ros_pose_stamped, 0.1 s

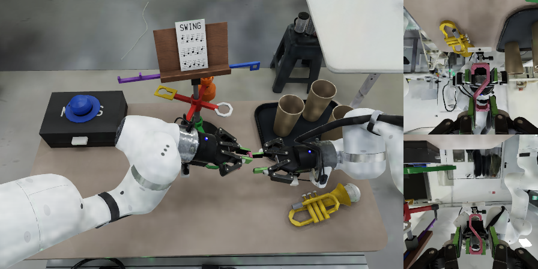R 391 -160 214, -10 100 0, -100 -10 -2, 44. L 387 -127 264, 7 -86 -50, 100 8 0, 23. Camera -1 -8 982, 54 0 -84, -2 -100 -1
right_pose: {position: {x: 0.3910, y: -0.1598, z: 0.2139}, orientation: {x: -0.527, y: 0.471, z: 0.520, w: 0.480}}
right_gripper: {position: 0.0438}
left_pose: {position: {x: 0.3870, y: -0.1271, z: 0.2636}, orientation: {x: 0.586, y: 0.638, z: -0.339, w: 0.367}}
left_gripper: {position: 0.0233}

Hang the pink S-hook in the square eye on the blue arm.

right_pose: {position: {x: 0.3918, y: -0.1576, z: 0.2145}, orientation: {x: -0.523, y: 0.471, z: 0.520, w: 0.484}}
right_gripper: {position: 0.0436}
left_pose: {position: {x: 0.3872, y: -0.1270, z: 0.2634}, orientation: {x: 0.586, y: 0.638, z: -0.339, w: 0.368}}
left_gripper: {position: 0.0000}
